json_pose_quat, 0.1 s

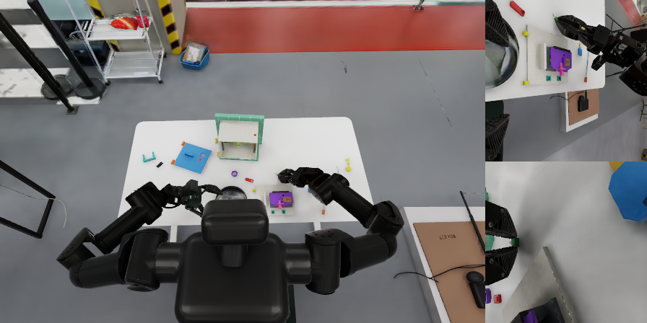R 494 -198 14, 41 58 -70, -81 58 0, 11. L 293 60 137, 2 -86 -51, -100 -3 0, 83. Camera -122 -30 1256, 49 1 -87, 1 -100 -1
{"right": {"position": [0.494, -0.198, 0.014], "rotation": [0.343, -0.421, 0.821, 0.177], "gripper": 0.011}, "left": {"position": [0.293, 0.060, 0.137], "rotation": [0.343, 0.623, -0.608, 0.354], "gripper": 0.083}}

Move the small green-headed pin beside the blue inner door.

{"right": {"position": [0.495, -0.198, 0.016], "gripper": 0.000}, "left": {"rotation": [0.342, 0.623, -0.607, 0.356]}}
